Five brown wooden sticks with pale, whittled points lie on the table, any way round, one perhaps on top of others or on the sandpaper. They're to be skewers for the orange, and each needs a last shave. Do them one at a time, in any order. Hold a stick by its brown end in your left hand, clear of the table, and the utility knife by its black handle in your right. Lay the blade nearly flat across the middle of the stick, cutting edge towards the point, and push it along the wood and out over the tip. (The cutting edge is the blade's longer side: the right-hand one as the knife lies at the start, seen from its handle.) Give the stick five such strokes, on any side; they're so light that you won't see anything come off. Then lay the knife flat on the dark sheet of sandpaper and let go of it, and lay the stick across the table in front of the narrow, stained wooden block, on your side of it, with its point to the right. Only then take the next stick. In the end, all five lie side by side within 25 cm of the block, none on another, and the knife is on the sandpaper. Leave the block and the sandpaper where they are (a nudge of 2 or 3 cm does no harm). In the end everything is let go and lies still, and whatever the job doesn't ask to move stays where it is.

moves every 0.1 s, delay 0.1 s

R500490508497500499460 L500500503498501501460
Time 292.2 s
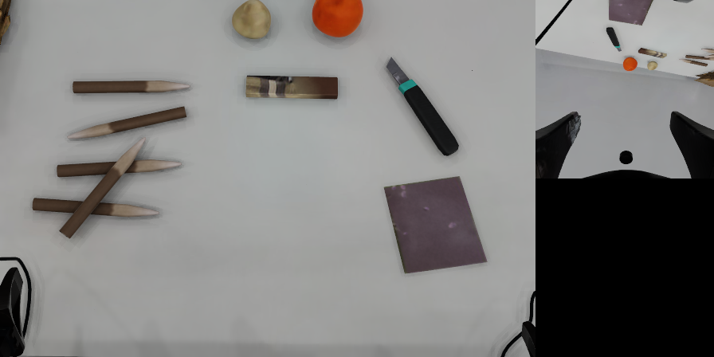C566 R565637276478547586404508472100 L424640286499548588400502498100

R500481515493500498460 L500500506496501502460
R499474526491499497468 L500501510494502503460
R499471533491499497487 L500499512494503504463
R499471537492499497500 L500497514494503504476
R499477528495499498500 L500495511497502504492
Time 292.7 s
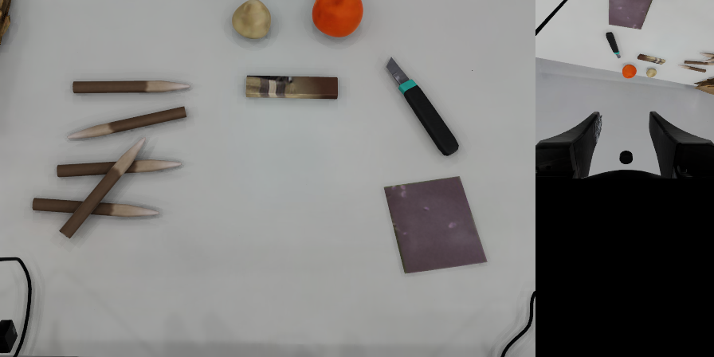C566 R565629285479559578405505470053 L424643289500556583400499500030

R499482531495499497500 L500495512496503504500
R498485536494499497500 L500497514495503504500
R497484543493499497500 L501498517494504504500
R498486535496499498500 L501497514496503504500
R497491536496499497500 L500498515496504504500
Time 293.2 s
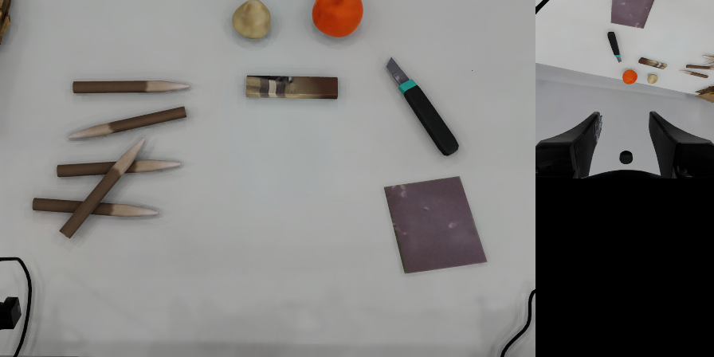C566 R564624298480568570405505468053 L424644293500564577400494505030

R496494539495499497500 L500499516495504504500
R496495546494499497500 L501500518493504503500
R497496537496499498500 L500499515495503503500
R497500536497499498500 L500500515496503503500
R496503539496499498500 L500502517495504503500
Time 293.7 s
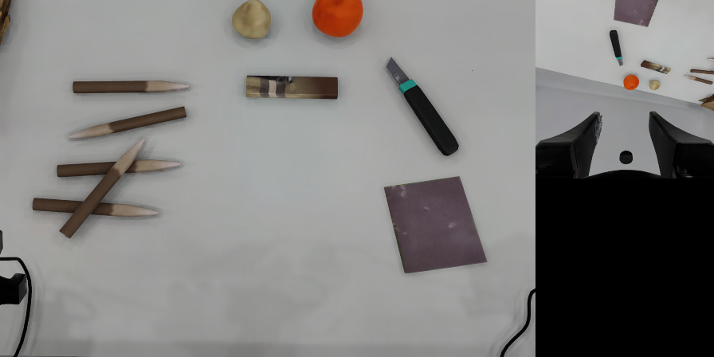C566 R563624311481575563406505466053 L424646297500571570401489510030

R495505545495499497500 L500504519494504503500
R496503536497499498500 L501502516496504502500
R496507535497498498500 L502503516496504502500
R495509537497498497500 L502505517495504502500
R494512543496498497500 L502507519493504503500
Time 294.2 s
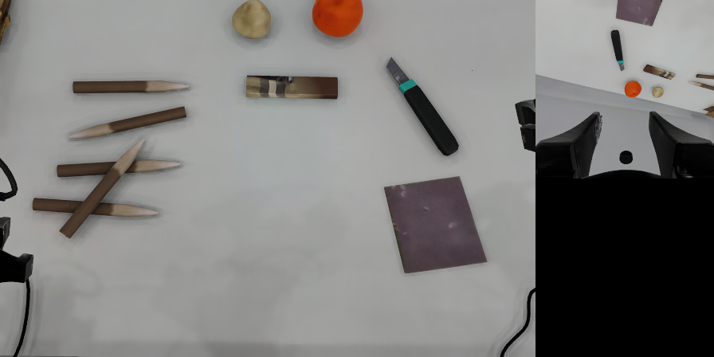C566 R562628326482582555406503465053 L424649302500578562402487516030

R495510534497498498500 L501504516495504503500
R495513533497498498500 L501506516496504503500
R495516534497498497500 L500508517495505503500
R494520539496498497500 L501511519494505503500
R495516531498498498500 L500507516495504503500
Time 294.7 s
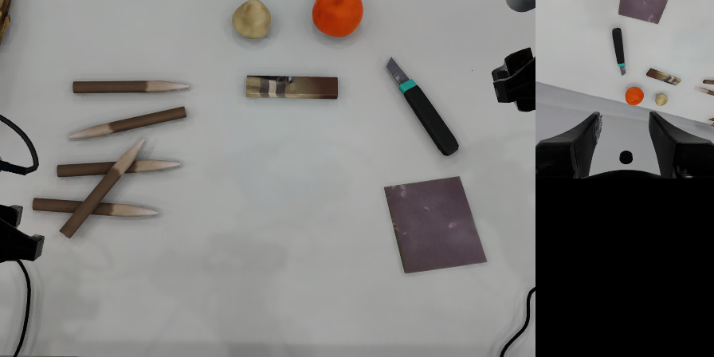C566 R560636340484587547407503464053 L424654308500585553404485524030

R495518530498498498500 L500508516495504502500
R494521531497498498500 L501511517495505502500
R493525535497498497500 L501514518494506503500
R495520528498498498500 L501510515496504502500
R495521526498498498500 L500511515495504502500
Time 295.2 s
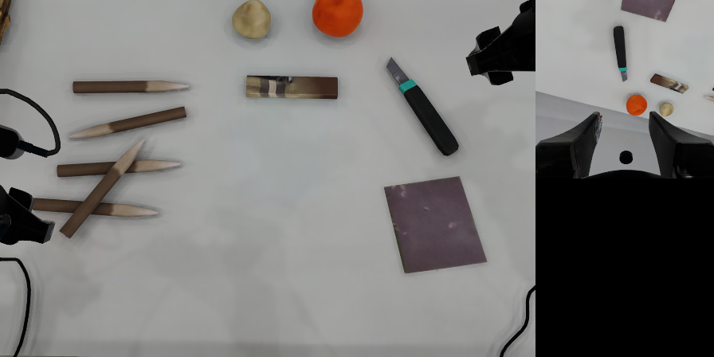C566 R559647350485590541407502462053 L424660312500590544406485531030

R495524527498497498500 L500516515494505502500
R494529530497497497500 L500518517494505502500
R495524524498498498500 L500513514496504502500
R495525522498498498500 L500514513495504502500
R495528523498498498500 L500517513494505502500
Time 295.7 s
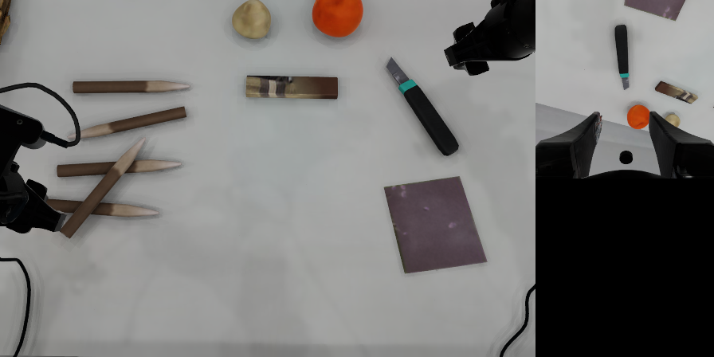C566 R558658359486593534408501461053 L425667316500594535408486537030

R494533526497497497500 L500521514493506502500
R495526521498497498500 L500516512495505502500
R495527519498497498500 L500517512495504501500
R495530519498498498500 L500520511495505501500
R494535520497498498500 L500524512493506501500
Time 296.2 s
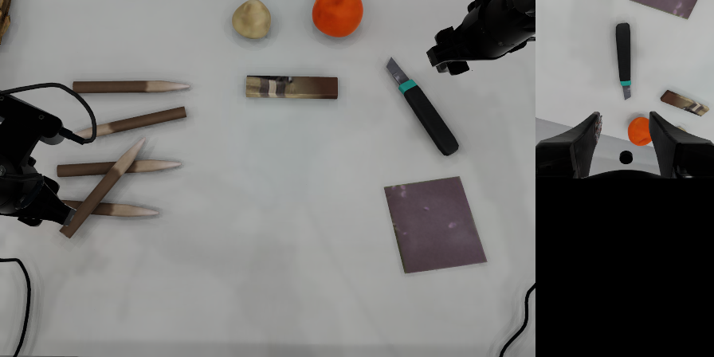C566 R556671366488595528409500459053 L425676319500597524411489545030

R495529516498498498500 L500519510495505501500
R496529514498498498500 L500518509496504501500
R496529514499498498500 L500517507496503501500
R496529514499497498500 L500517507496503501500
R496526512499497498500 L499515507496503501500
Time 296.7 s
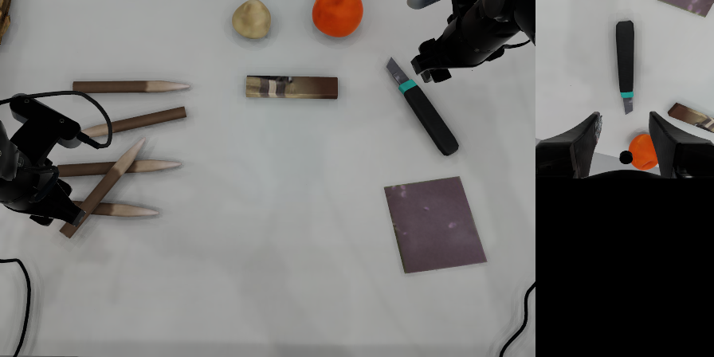C566 R555685370489597522409500458053 L425684320500599515414492550030

R496518510 L499511506498503501500
R497513509500498499500 L499509505499503500500
R497511508 L499507505499502500500
R497510507 L499506504
R498509506500498499500 L500505504499501500500
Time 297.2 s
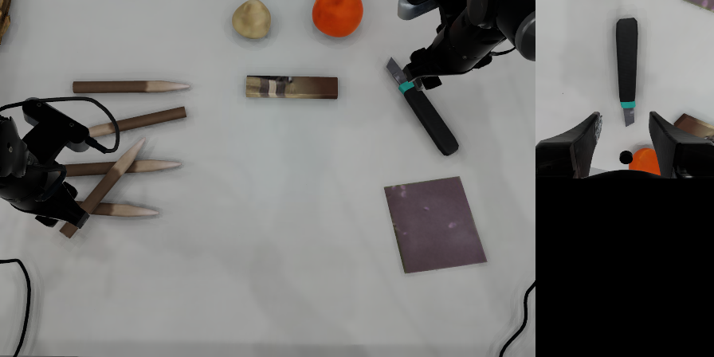C566 R555692372490598519410499457053 L425688321500599512416494553030

R497508506 L500505504
R497507506 L500505504499501500500
R498508504 L499504505
R498507505 L499503505500501500500
R498503505 L499502504
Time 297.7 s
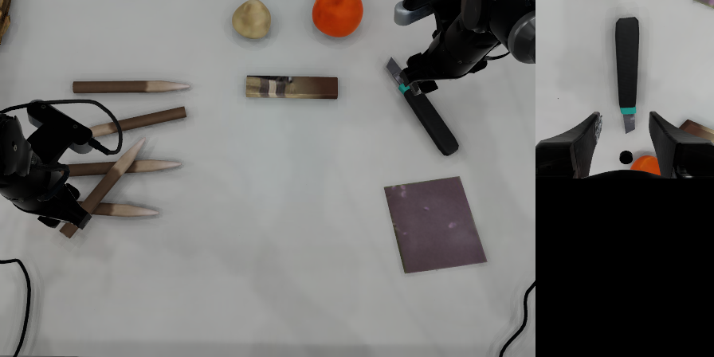C566 R555696372490598518410499457053 L425690321500600510416494554030

R498501505 L500501504
R498499504 L500501504
R498499505 L499501503
R498499505 L499500503
R498499504 L500500503
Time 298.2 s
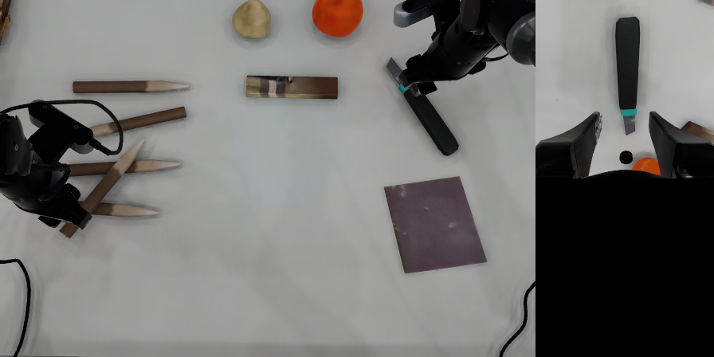C566 R555696373490598518410499457053 L425691321500599510417494555030

R498499503 L500500502
R499500502
hold
hold
hold
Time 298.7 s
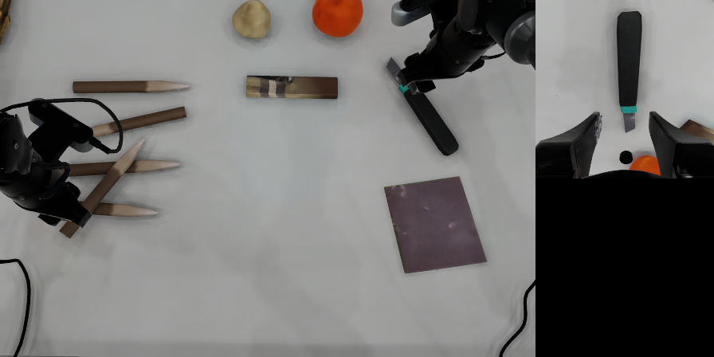C566 R554696374490598519410500456053 L425691322500599510417494555030

hold
R499509499498500499500 L499512499499500500500
R498519498 L498523499498500501500
R497524496497500499500 L498528498
R497524496 L497528495497500501500
R498522496 L498525495
R499518496 L498521495
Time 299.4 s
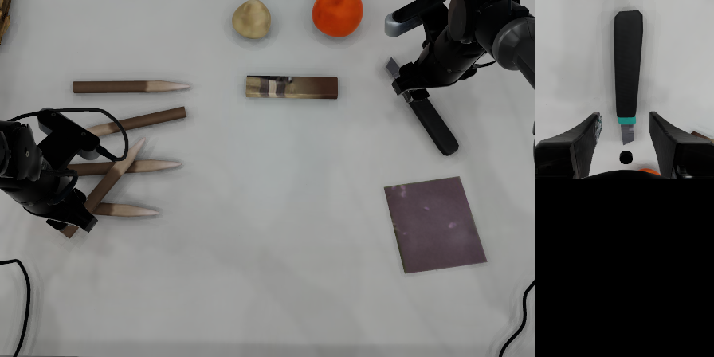C566 R553704374491598518411500454053 L425700322500600509417495555030

R500516496 L499517495
R501514495 L499514495
R501513495 L499512495
R501512495 L499511495
R500511495 L499511494
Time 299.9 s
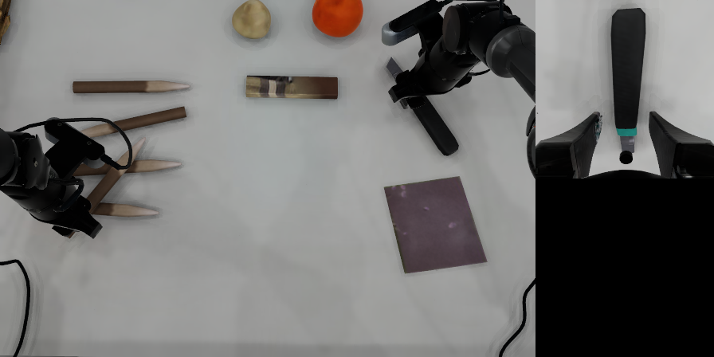C566 R553708374491598518411501455053 L424705323500600509417495555030

R500511495 L500511494
R500510495 L500509494
R500508495 L500506494
R500506495 L499504494
R500504495 L499503494
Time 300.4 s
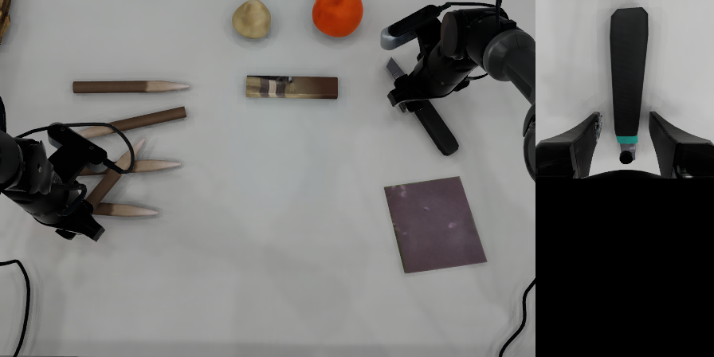C566 R553710374492598518411501455053 L424708323499600509417495555030

R500504495 L499502494
R500503495 L500502494
R500503495 L500502494
R500502497 L500501495
L500501497
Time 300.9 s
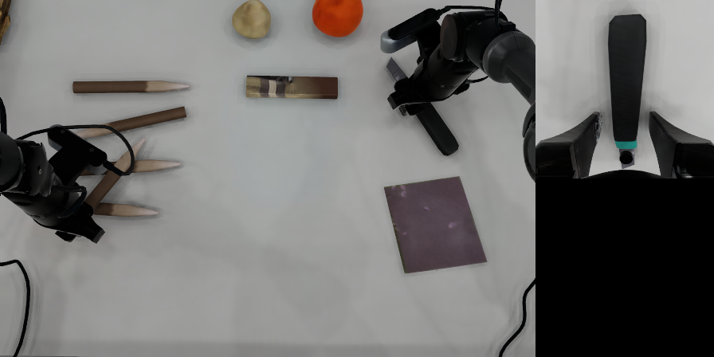C566 R553711372492598517411500455053 L424708322499600508417495555030

hold
hold
hold
R500499500500500500460 L500500499500501500471
R500499500500500500460 L500500499500500500471
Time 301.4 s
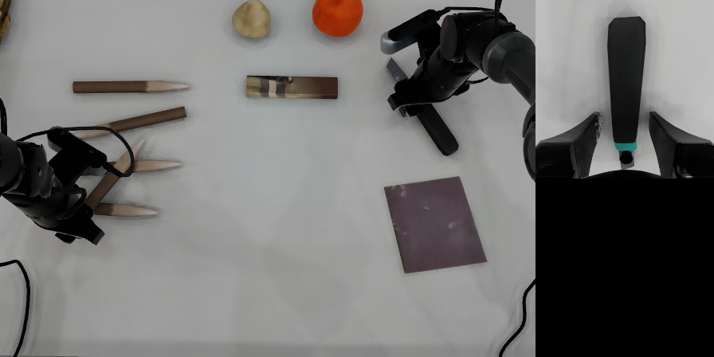C566 R553711372492598517411500455038 L424709321499600508416495555018

R500500500500500500462 L500500500500501500484
R500500500500500500474 L500500500500501500484
R500499500500500500474 L500500500500500500484
R500500500500500500474
R500490500 L500488500
R500480500 L501476500
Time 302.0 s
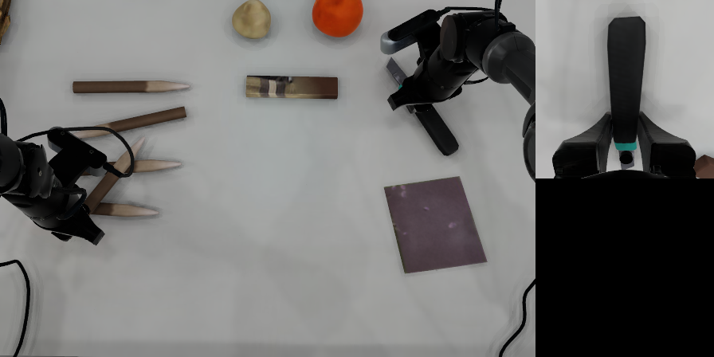C566 R553711372492598517411500455026 L424708321499600508416495555017

R493467489500496503490 L518465500497501493490
R486456480501492505490 L535460501495501486490
R480458473503488508490 L547465503494501482490
R476466469503486509490 L550472503494501481490
R478475472504487508490 L544478503495501483490
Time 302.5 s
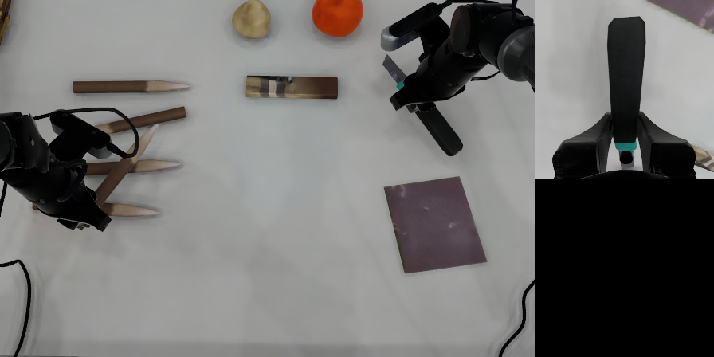C566 R549699364484597516416494446026 L435697321514599501417511554017

R477478473505487508490 L544480503495501483490
R477478473506487509490 L546480504495501482490
R479480475506488508490 L543483503495501484490
R478480474507488509490 L545484502494501483490
R477480473507487509490 L546485501494502483490
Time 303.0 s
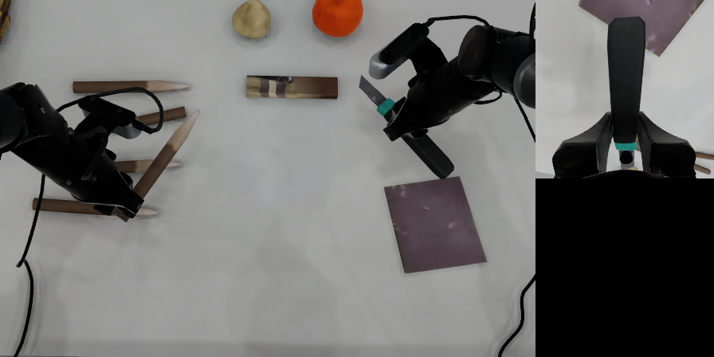C566 R541693352470594516427488433026 L451691321534594494421532552017

R478482475507488508490 L543486501494502484490
R477482475507488508490 L544485501494502483490
R477482473508488509490 L546485502494502482490
R479483475508489508490 L543485502495501483490
R478483474508489509490 L545484502495501482490
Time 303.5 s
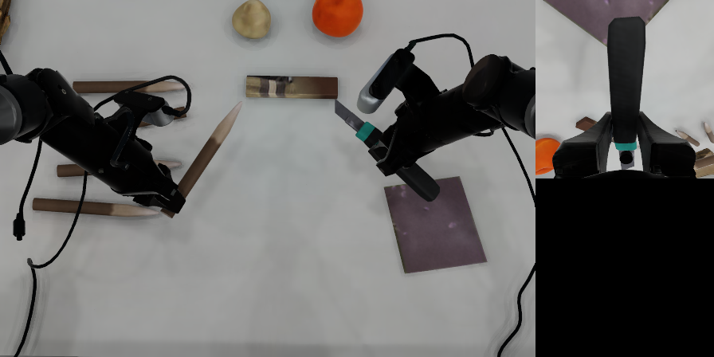C566 R532687340457589517440486421026 L467687321553584486430552549017

R477483473509489509490 L547484501494502482490
R479484475508490508490 L544484501495502483490
R479485476508490508490 L543484501495502483490
R480486478508491508490 L540484501495502484490
R482487480508492507490 L537485501496502485490
